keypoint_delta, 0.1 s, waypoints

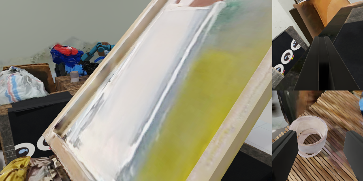R -587 602 2485, -72 69 12, 29 14 95, 46. L 329 526 758, -29 24 -93, -84 40 37, 0. Camera 1394, 0 34 94, 100 0 0

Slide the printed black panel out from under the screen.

R500501498498500494500502503 L465553467480530522480538518
